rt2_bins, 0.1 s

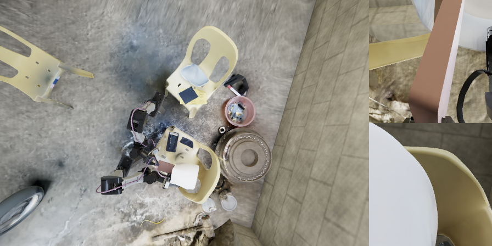R 420 -138 351, 98 10 16, 9 -99 12, 7. L 231 -99 252, 98 -18 -6, 5 -8 100, 12. Camera 309 198 1494, -2 4 -100, 90 43 0

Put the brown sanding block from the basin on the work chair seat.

0 123 130 134 135 131 122 255 124 126 119 133 135 117 255
